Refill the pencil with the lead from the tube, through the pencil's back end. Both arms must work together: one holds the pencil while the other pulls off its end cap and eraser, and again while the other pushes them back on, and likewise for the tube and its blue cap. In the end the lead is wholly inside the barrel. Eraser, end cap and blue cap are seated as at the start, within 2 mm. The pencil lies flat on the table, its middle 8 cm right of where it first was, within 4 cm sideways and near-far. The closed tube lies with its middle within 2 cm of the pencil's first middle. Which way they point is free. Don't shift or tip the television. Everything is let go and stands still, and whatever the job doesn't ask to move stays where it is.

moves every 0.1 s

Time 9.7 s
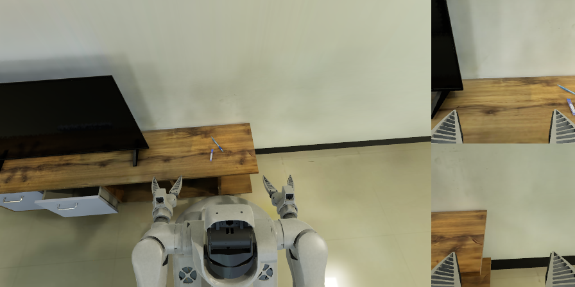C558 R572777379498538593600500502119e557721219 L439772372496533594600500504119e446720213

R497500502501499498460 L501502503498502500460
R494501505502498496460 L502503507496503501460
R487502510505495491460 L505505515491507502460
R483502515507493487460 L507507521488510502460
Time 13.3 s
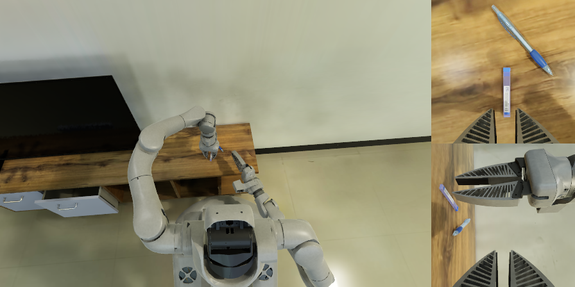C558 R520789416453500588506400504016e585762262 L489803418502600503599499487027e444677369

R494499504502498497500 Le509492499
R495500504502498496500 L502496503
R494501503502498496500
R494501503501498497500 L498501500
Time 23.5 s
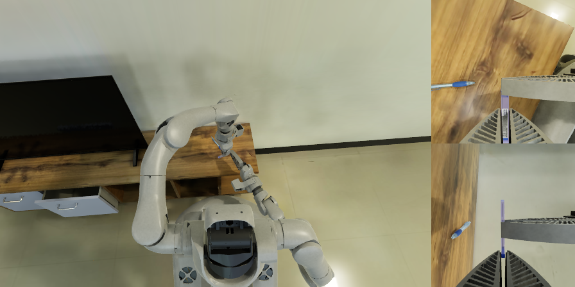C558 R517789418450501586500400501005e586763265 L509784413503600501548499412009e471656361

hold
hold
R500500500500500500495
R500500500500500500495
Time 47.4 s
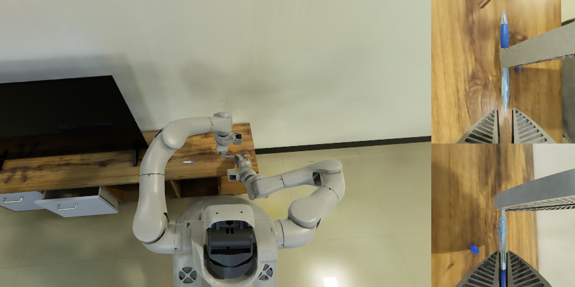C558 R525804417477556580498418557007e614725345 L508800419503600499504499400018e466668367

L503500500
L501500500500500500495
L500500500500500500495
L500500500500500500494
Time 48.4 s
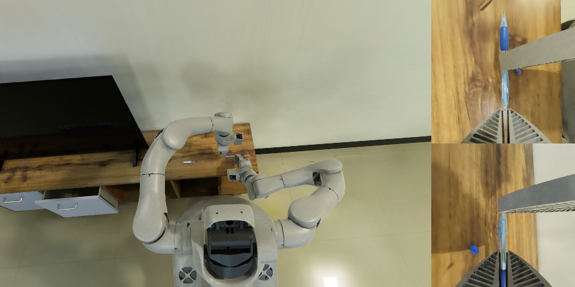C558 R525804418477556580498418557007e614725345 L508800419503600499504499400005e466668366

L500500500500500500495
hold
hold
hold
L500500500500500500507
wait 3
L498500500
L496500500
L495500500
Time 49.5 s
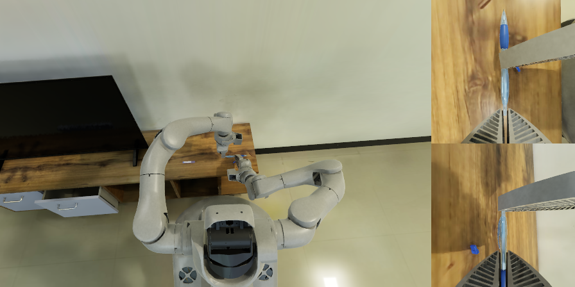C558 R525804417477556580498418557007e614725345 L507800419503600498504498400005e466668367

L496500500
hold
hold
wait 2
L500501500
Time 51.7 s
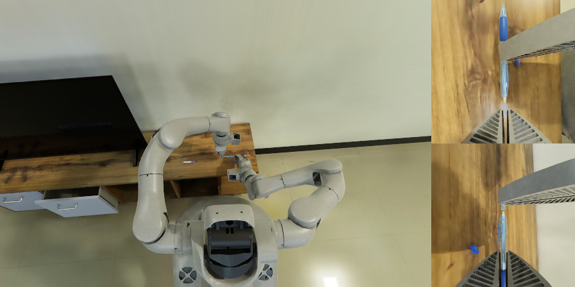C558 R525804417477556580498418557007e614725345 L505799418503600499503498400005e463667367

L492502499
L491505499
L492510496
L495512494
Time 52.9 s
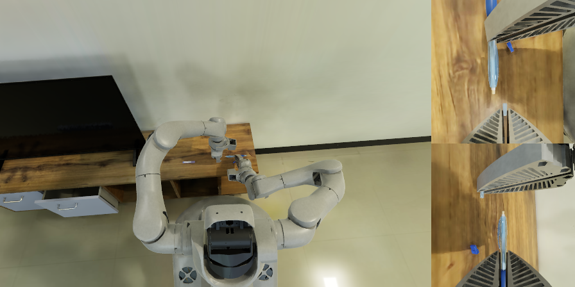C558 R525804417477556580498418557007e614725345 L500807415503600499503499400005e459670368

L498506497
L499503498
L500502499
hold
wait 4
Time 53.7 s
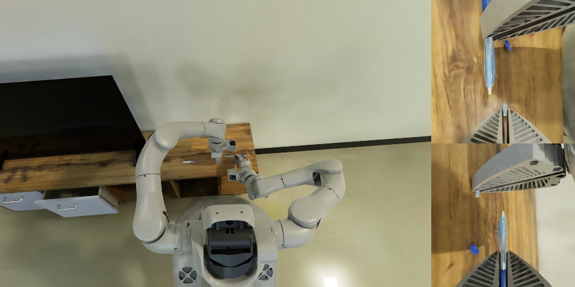C558 R525804417477556580498418557007e614725345 L500808414503600499503498400005e459671368

L500500500500500500514
L500500500500500500507
hold
hold
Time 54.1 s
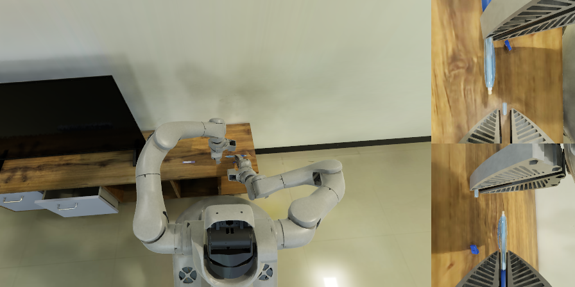C558 R525804417477556580498418557007e614725345 L500808414503600499503498400013e459671368

hold
hold
L502493502
L504485503
L512479508
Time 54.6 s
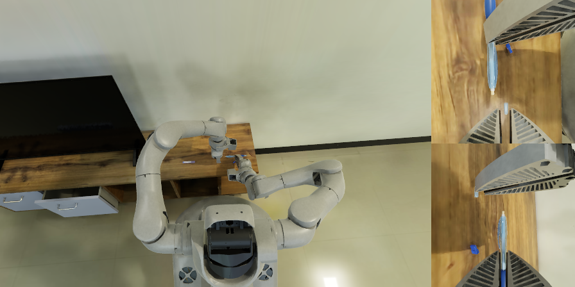C558 R525804417477556580498418557007e614725345 L502805415503600498503498400012e460669368

L518476512
L514484509
L507492505
L503496502
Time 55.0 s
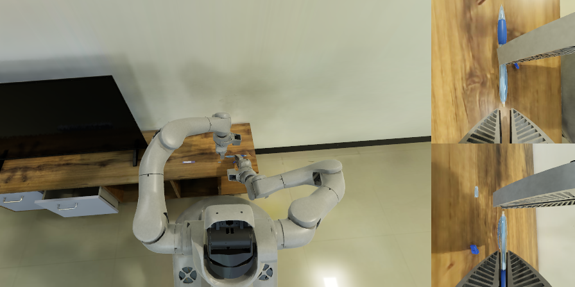C558 R525804417477556580498418557007e614725345 L506800418504600498503498400012e464668367

L503497502
L501498501
hold
hold
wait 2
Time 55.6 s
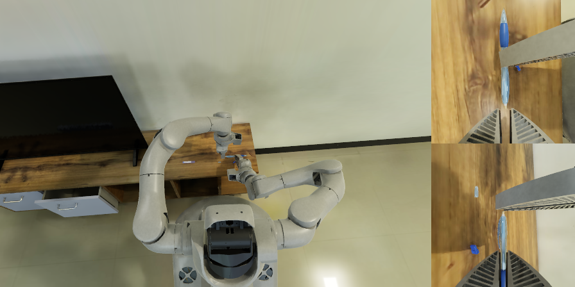C558 R525804417477556580498418557007e614725345 L507800419503600499503499400012e465668367

hold
hold
L502500500
L503500500
L505500500
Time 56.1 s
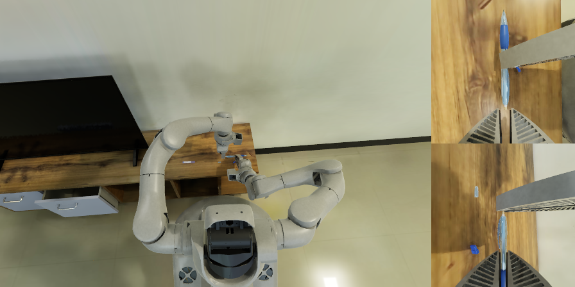C558 R525804417477556580498418557007e614725345 L508800419503600499503499400012e466668366

L506500500
L504501499500500500495
L501501499500500500495
hold
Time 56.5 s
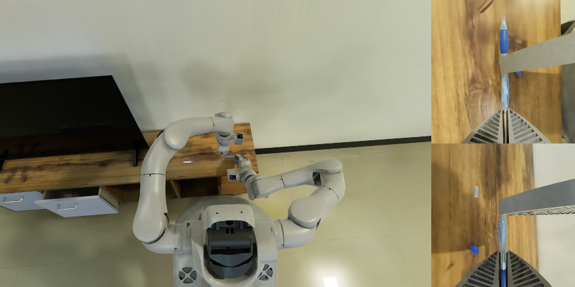C558 R525804417477556580498418557007e614725345 L509800419503600499504498400004e467669366

hold
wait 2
L500500500500500500496
hold
hold
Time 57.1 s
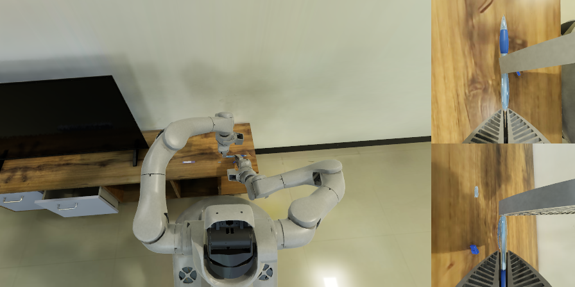C558 R525804417477556580498418557007e614725345 L509800419503600499503499400002e467668366

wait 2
L497500500500500500507
L493500500
L490502501
L489505502
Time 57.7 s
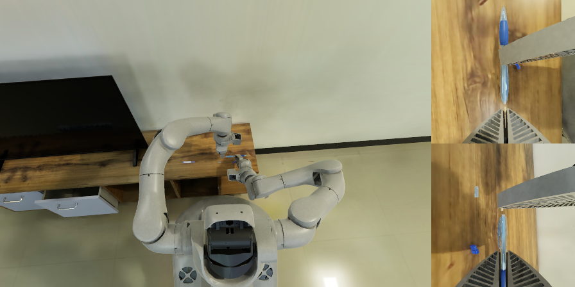C558 R525804417477556580498418557007e614725345 L506800419503600498504498400002e465668367

L490509505
L491512506
L493511505
L494509504
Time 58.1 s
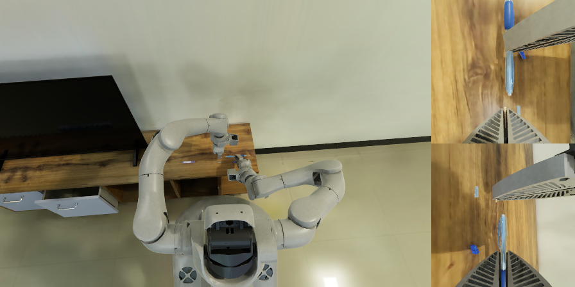C558 R525804417477556580498418557007e614725345 L502804420503600498504498400002e463670368

L495508504
L496506504
L498505504
L499505503
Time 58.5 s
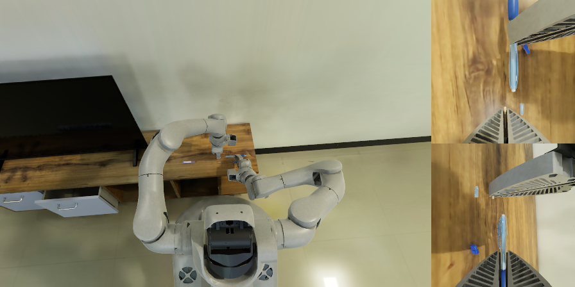C558 R525804417477556580498418557007e614725345 L501806421503600498504498400002e463672368

L499505502
L498505503
L498505504
L499503503
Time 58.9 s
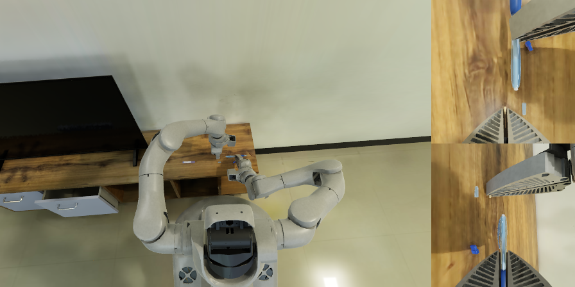C558 R525804417477556580498418557007e614725345 L500808421503600498504498400002e462673368

hold
hold
hold
L501501501500501500514
L500500501500500500509
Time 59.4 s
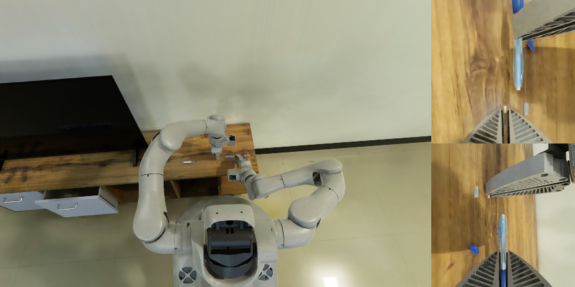C558 R525804417477556580498418557007e614725345 L500808422503600499503499400009e463673368

hold
hold
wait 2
L499495499
L497490499
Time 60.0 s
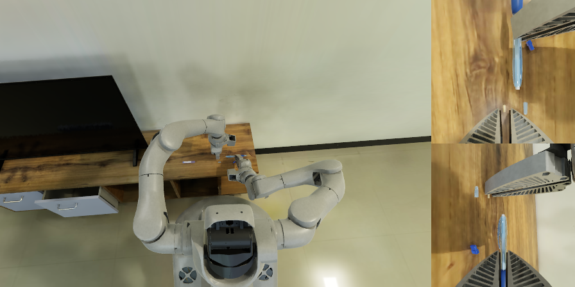C558 R525804417477556580498418557007e614725345 L500807422503600498504498400011e461672368

L483487498500500500510
L470486497500500500510
L478491500501500500506
R495500500500500502500 L479496501
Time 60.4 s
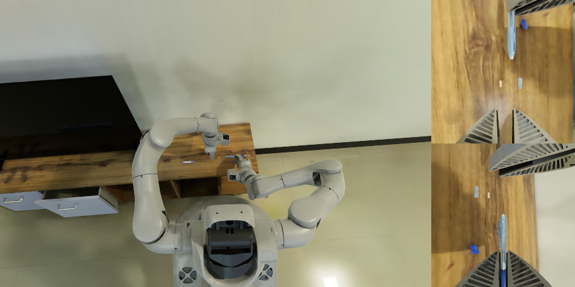C558 R525804417477556580498418557007e614725345 L491804420503600498503498400019e454667368

R491500500500500503500 L470499498
R490499500500500504500e499510494 L467498499
R481500499500500506500e497515493 L467498500e468496497
R476505494498500508500 L465498499e466498496
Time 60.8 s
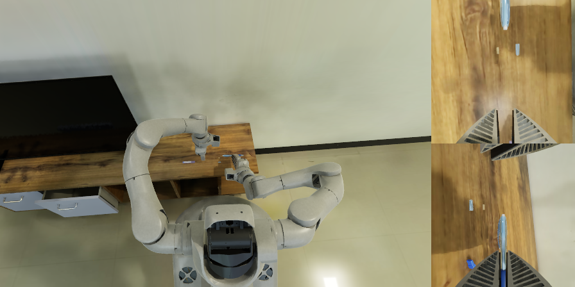C558 R519803417473554580504418557007e613728344 L478803418503600499503499400019e443665366

R473504495499500509500 L467500496
R470500498500500510500 L467500496
R468501497500500510500 L467499497
R471500498500500509500e493520490 L471499498
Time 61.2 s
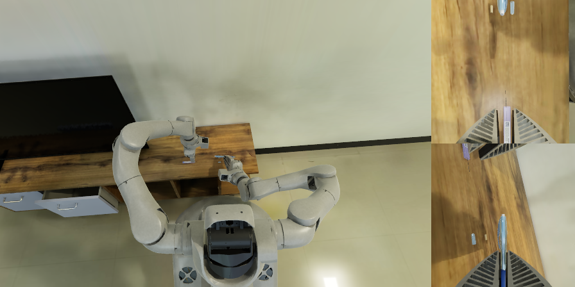C558 R508802417466550580515419557007e610733343 L464804416503600498504498400019e433664364

R475501497499500508500e494520487 L482502499
R481508492498500507500 L491504499
R482504495499499506500 L494504500
R485501498500500505500 L495504501
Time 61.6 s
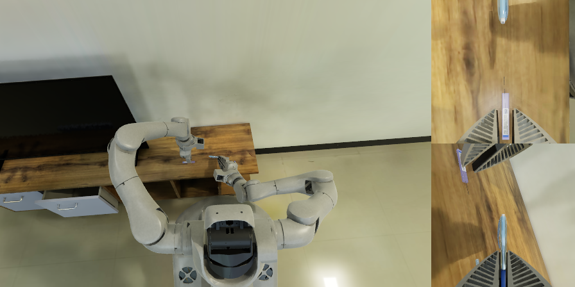C558 R500803415462548579522422558007e608739340 L460805415503600498504498400019e430664363

R488500499500500504500e496512492 L495504500
R490500499500500503500e497511490 L496504501
R493505495499500502500 L498504501
R494503498 L499503501
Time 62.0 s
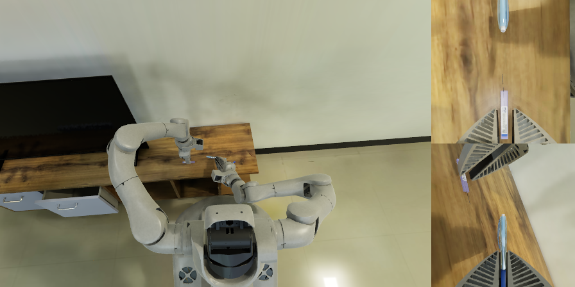C558 R497803415460546579525422558007e607742337 L459806415503600498504498400019e429664363

R493500500500500502500 L499503502
R493499500500500503500 L500503502
R493499500e499507492 L500504502e497506501
R495498501e499508491 L500503502e497505501
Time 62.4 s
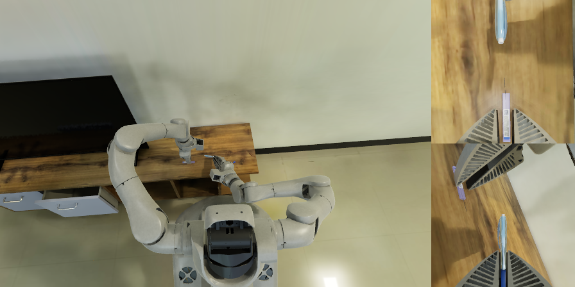C558 R494802416459545580528423557007e606744336 L459807416504600499503499400019e429665363

R498504496 L497502499
R498502498 L497501500
L498501500
L498501500
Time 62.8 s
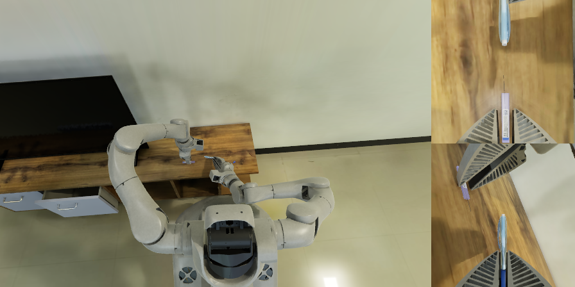C558 R494803415459545579527423558007e605745335 L459808415504600499503499400019e428666363

L498500501
L498500501
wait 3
L499501499
L498503499
L499503499
L500502500
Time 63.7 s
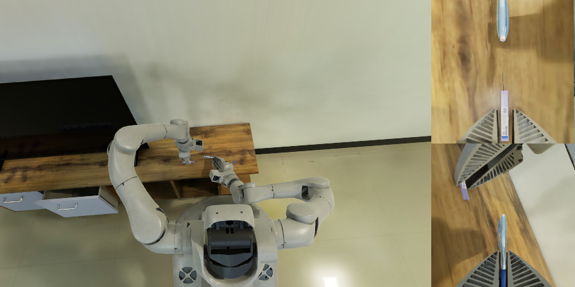C558 R494803415459545579527423558007e605745335 L458809415503600498503498400019e428666363

hold
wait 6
L501500500500500500495
L501500500500500500495
L500500500500500500493
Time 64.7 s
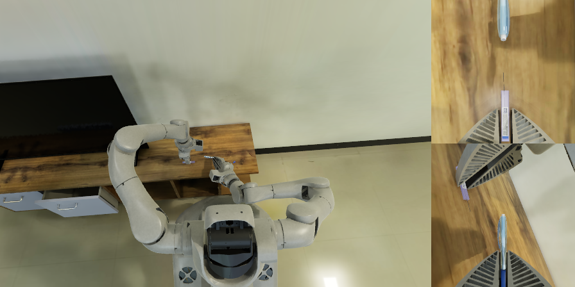C558 R494803415459545579527423558007e605745335 L458809415503600499503499400013e428667363

hold
hold
hold
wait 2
L500500500500500500495
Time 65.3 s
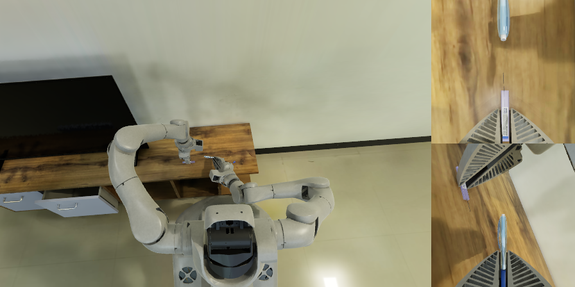C558 R494803415459545579527423558007e605745335 L458809415503600499503499400010e428667363

L500500500500500500495
L500500500500500500495
L500500500500500500495
L500500500500500500495
L500497500500500500506
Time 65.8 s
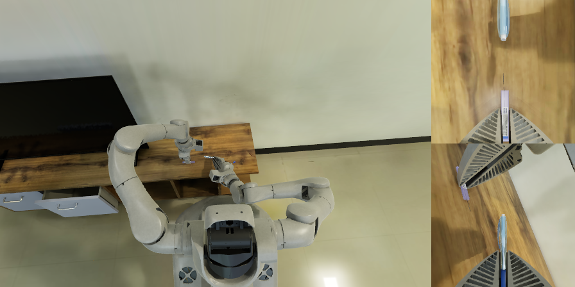C558 R494803415459545579527423558007e605745335 L458809415503600499503499400009e428666363

L501493500
L502484499500500502500
L503477498499501505500
L506473499499502508500
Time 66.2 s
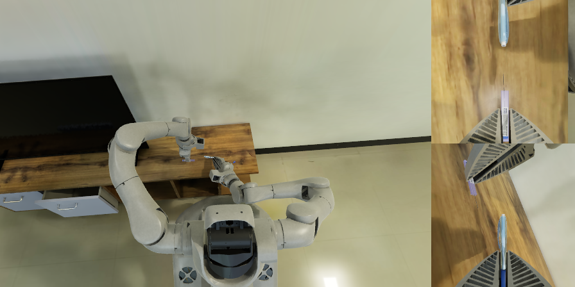C558 R494803415459545579527423558007e605745335 L459802415498600498502498400009e432662363

L508472500500502510500
L508473501500502510500
L508474501500501510500
L509481501500501507500
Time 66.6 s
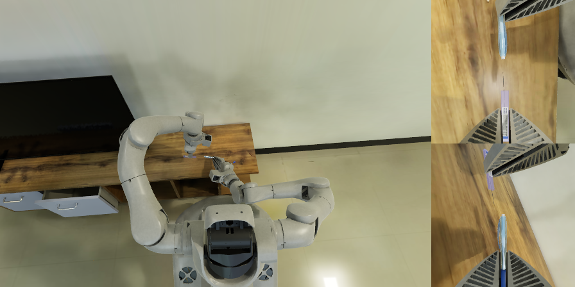C558 R494803415459545579527423558007e605745335 L463792416485599498500498400009e443657363

L509488500500501505500e515499501
L506494499
L503500497
L501500498
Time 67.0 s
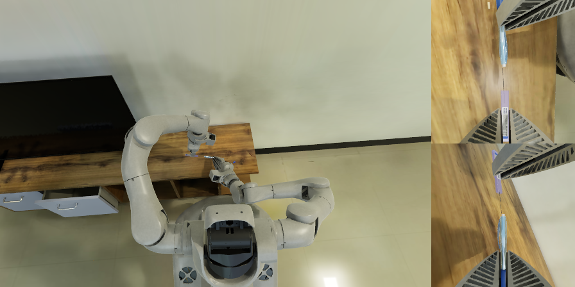C558 R494803415459545579527423558007e605745335 L465790416482598498499498400009e446657364

hold
hold
hold
hold
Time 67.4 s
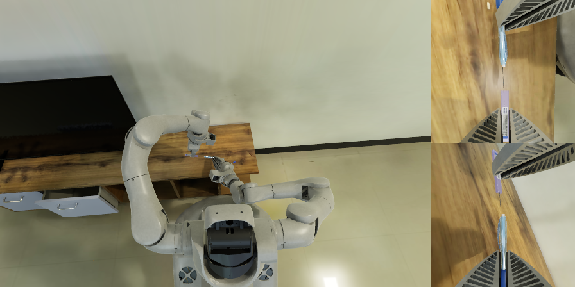C558 R494803415459545579527423558007e605745335 L465790416482598498499498400009e447657364

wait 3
L500499499
L500498499
L502498499
L504499499
L505500499
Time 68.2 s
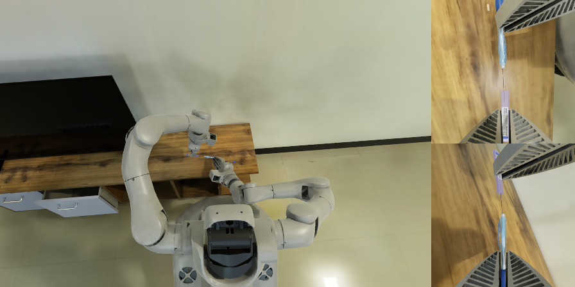C558 R494803415459545579527423558007e605745335 L466790416482598498499498400009e447657364

L505501499
L505502499
L506502499
L504501499
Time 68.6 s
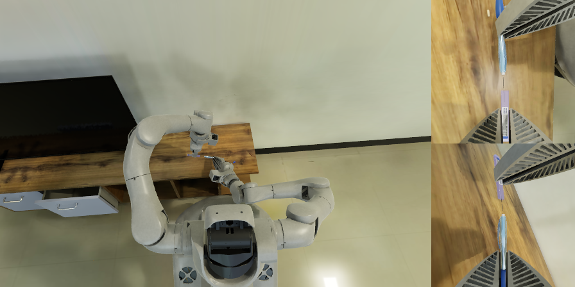C558 R494803415459545579527423558007e605745335 L468790416482598498499498400009e448657364

hold
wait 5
L500500501
L502501501
L504502500
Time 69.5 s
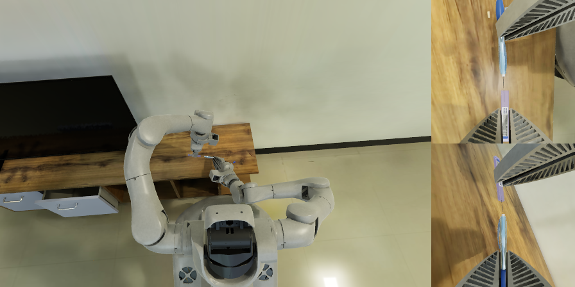C558 R494803415459545579527423558007e605745335 L469790416482598498500498400009e449658364

L503500500
L501499500500500502500
L501498500500500504500
L501498500500500505500
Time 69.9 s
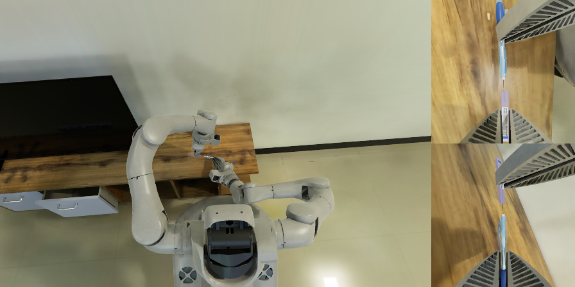C558 R494803415459545579527423558007e605745335 L470790416479598498500498400009e453658365

L500498500500500505500
L500498500500500506500
L500497501500500506500
L500497501500501506500
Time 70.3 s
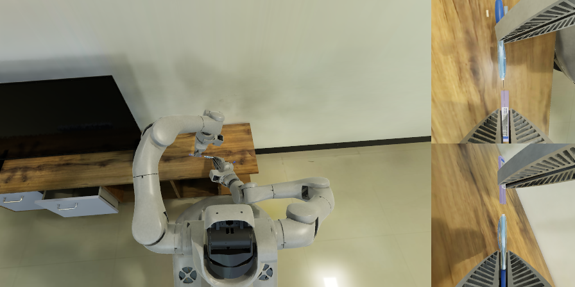C558 R494803415459545579527423558007e605745335 L471789416472596497500497400009e460659364

L500498501500501506500
L501498501500500505500
L501498501500500504500
L500498501500500504500
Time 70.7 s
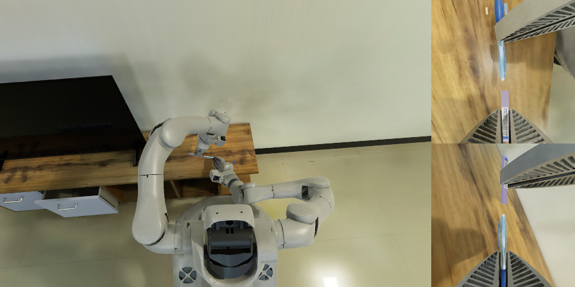C558 R494803415459545579527423558007e605745335 L471788416466594496501497400009e467661364

hold
hold
L498500501
L497500501
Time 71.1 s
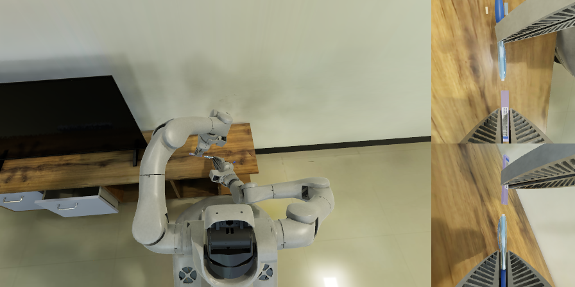C558 R494803415459545579527423558007e605745335 L472788416464593497501497400009e468662364

L498500501
Le504497498
hold
L503499503
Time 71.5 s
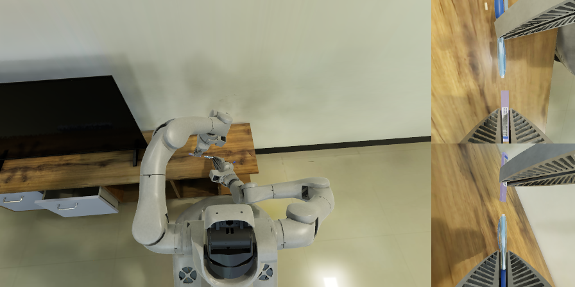C558 R494803415459545579527423558007e605745335 L471788416464593496501496400009e469661364

L502500501
hold
hold
hold
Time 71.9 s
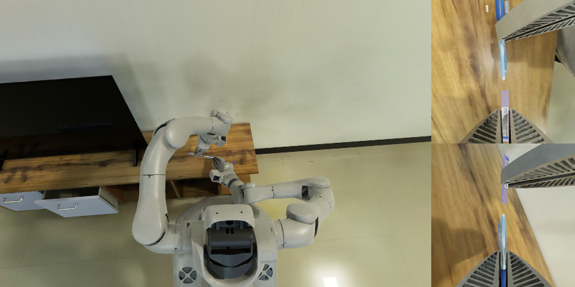C558 R494803415459545579527423558007e605745335 L471788416464593497501497400009e469661363

hold
hold
L496500500500500499500
L492500500500500498500
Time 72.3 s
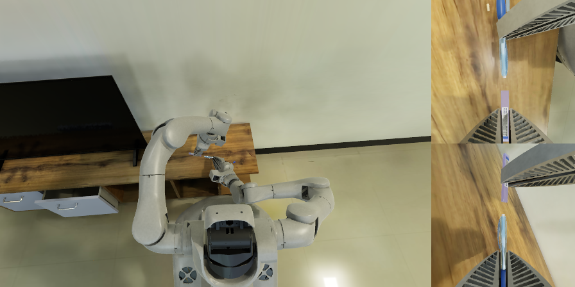C558 R494803415459545579527423558007e606745335 L470788416465594497501497400009e467661364

R503498500500500504500 L490508498500500493500
R505496500500500506500 L491516498500499488500
R510495497499500510500 L492523497500498484500
R512492497499499514500 L495528497500497481500
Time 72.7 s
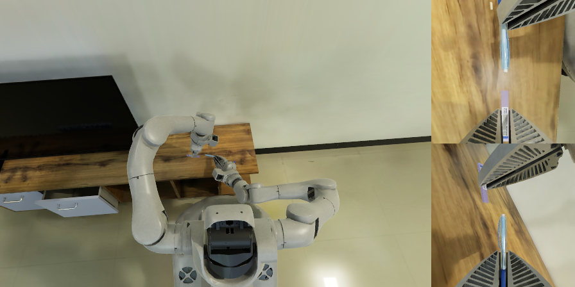C558 R496800415454540579536427558007e611742332 L467795417482598499501499400009e450660365

R513495498500500510500e523491476 L497529495499497482500
R512497499500500505500e513496482 L498528495499498483500
R514502497499500497500 L498522495499499489500
R520503499500500490500 L497517496499499494500
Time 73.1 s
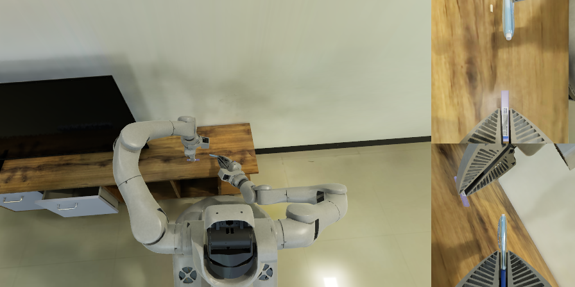C558 R501800415453540579537428559007e618739326 L465804416502600499503499400009e433664364

R526502503500500484500 L500513498
R530502503500500482500 L499511498
R531502503501500481500 L499508500
R531503503501500481500 L499505500
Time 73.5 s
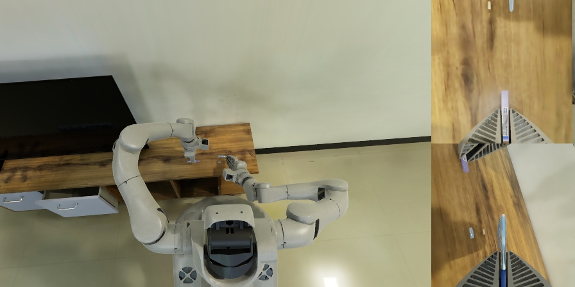C558 R514803416465550579518421558007e618736330 L466808416503600498504498400009e432667365

R528501504500500482500 L499503500
R526499504501500482500 L499502500
R518500502501499487500
R511500501500499492500
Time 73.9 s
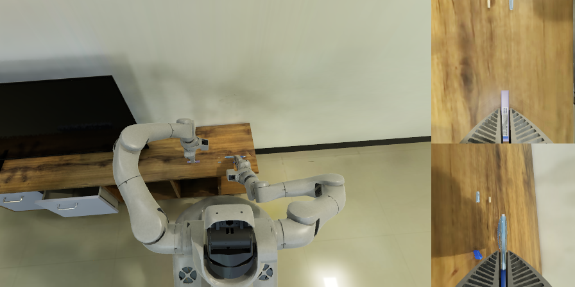C558 R524805417476556579500418558007e616735335 L465808416503600498503498400009e432667365

R505496503500500497500 L500500500500500500514
R500497501 L500500500500500500510
R499498500 L500500500500500500506
hold
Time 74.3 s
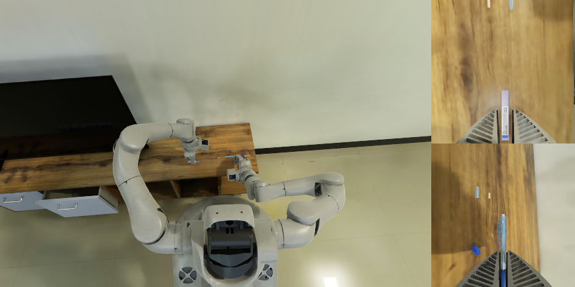C558 R525804417477556579499418558007e615735336 L465808416503600499503498400018e433667365

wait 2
L503495500
L505491501
L518488502500500500495
L530489501499500500495
L523493501499500500494e512504504
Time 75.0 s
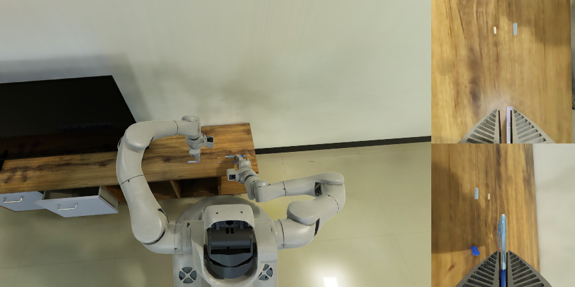C558 R525804417477556579499418558007e615734336 L474804418504600499502499400013e437666366

Re500494506 L523498500e513508505
Re500493507 L528501500
R498498503 L534501500
R499502499 L533502499
